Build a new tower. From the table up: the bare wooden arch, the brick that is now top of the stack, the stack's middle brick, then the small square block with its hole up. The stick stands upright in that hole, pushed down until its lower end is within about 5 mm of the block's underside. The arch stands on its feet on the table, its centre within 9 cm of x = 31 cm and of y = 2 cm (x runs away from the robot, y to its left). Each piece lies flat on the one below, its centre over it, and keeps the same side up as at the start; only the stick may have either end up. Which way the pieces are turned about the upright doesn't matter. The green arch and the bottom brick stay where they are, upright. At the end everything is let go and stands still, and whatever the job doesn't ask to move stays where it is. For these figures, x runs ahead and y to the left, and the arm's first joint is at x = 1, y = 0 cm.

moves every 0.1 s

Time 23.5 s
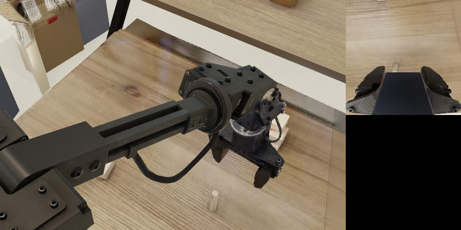C551 R521623328505600506421500561051

R495500501500499499500
R488503503499497500500
R480502505499492499500
R475503505498487500500
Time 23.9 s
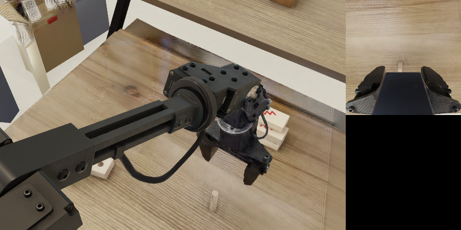C551 R517624329506600507417501556051

R466502508497479500500
R460502509497473500500
R454502509496468502500
R451504507494465502500
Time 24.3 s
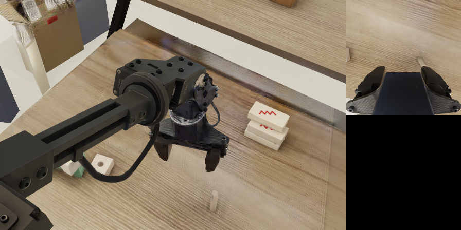C551 R502624332505600506403504522051

R454504507494464501500
R456504507494463502500
R457504507495463502500
R458505507496464501500
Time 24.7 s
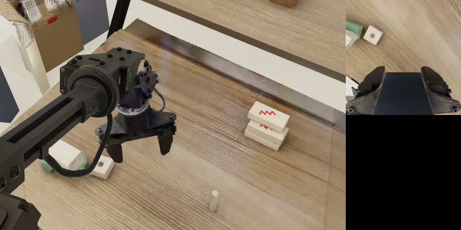C551 R486625335503600503404504472051

R458503512497464501500
R458502517498464501500
R457504518499466500500
R456506517500468500500
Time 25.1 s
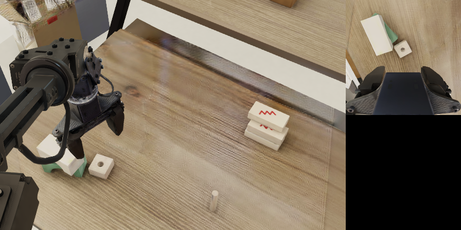C551 R470625340502600504427504432051

R460508512499473500500
R465510509498478500500
R473511506497485500500
R480512504498490500500
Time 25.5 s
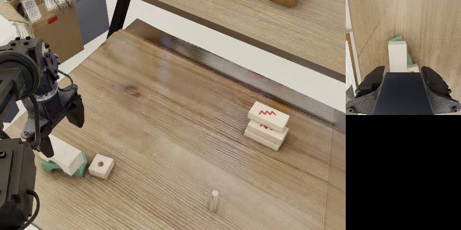C551 R458628343501600504447504415051

R487516496496496501500
R491519489493501502500
R497511493495502502500
R503503497498501500500
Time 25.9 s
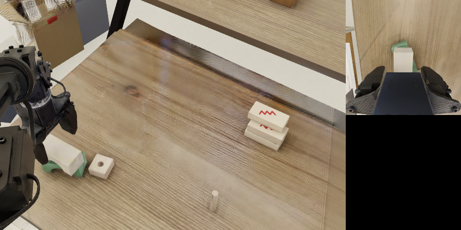C551 R456631342501600502449502414051

R502501499
R501502499
R501502498
R500502498
R500502499
R501503498
R501503498
R501503499
R501502499
R500502498
R501502499
R501503499
R501502499
R500502498
R501502499
R501503499
R501503498
R501503498
R501502498
R501502498
R501503499
R500503499
R501503498
R501502498
R501502498
R502510499498500499500
R503518500498499498500
R502521498497499498500
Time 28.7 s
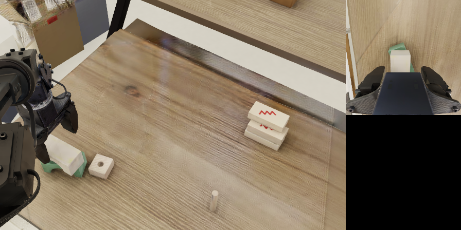C551 R456633344501600504449504414051

R502522496495500499500
R501519495496500500500
R501515496497500500500
R500507498497501500460
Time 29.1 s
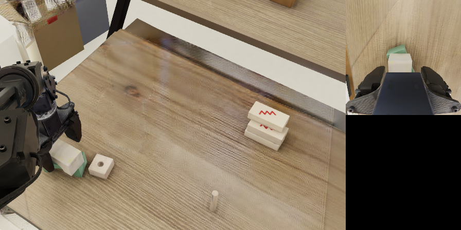C551 R456638344502600503449503414044

R499502499498501501460
R499501499498501501463
R500502498498500501470
R500503498498500500470
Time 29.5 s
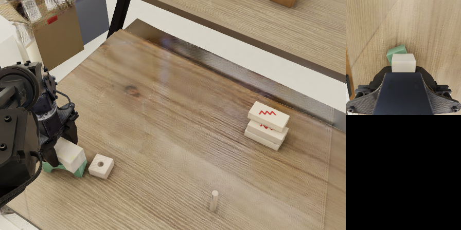C551 R456638344502600503449503414031

R501503498498501500470
R500503497
R500503497
R500502498
R500502498
R501503498
R500503498
R500503497
R500503497
R500502498
R500502498
R500503498
R501502498
R500503498
R500503498
R500502498
R500503497
R500503497
R500502498
R501502498
R500503498
R500503497
R505493500500503500490
R508483504502505500490
R516488494498514501490
R524495485496523502490
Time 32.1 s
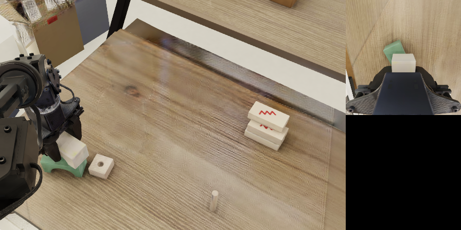C551 R460634343502600503440504420031

R530500482496530502490
R533500484497535502490
R532501490500536502490
R532503493501537502490
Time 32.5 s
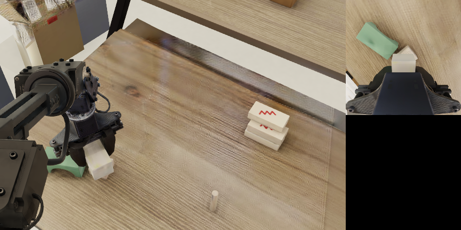C551 R471634340502600502410503456031

R530507490499536502490
R530511488497536502490
R530512487497536502490
R530512487497536502490
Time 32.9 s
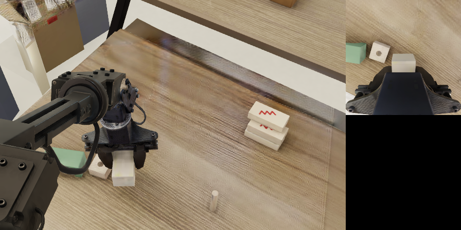C551 R483636337502600502400502504031

R528514487497533503490
R527515488498529502490
R520517489497522502490
R514517491497515502490
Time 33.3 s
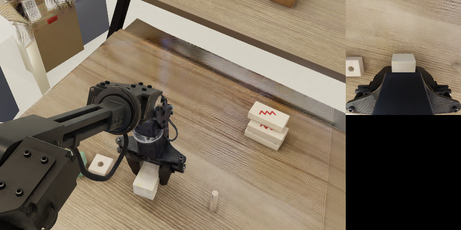C551 R492640335502600501407501537031

R507515493497507502490
R502513494498502502490
R499507497499500502490
R499501500499499501490
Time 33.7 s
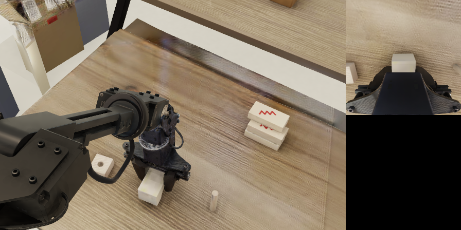C551 R493643335502600501408502540031

hold
hold
R499502497
R499502497
R500502499
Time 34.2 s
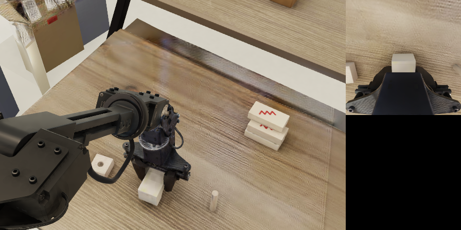C551 R493643335502600501408502540031

R499502499
R499501498
R499502498
hold
R500505498498500500490
R502509496498500499490
R501509496
R499509495497501501490
R499505497498501501517
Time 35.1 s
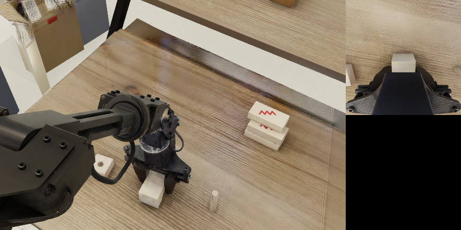C551 R493645335502600500408502540031

R500502500499501501517
R500501500499501501514
R500502499
R500503498
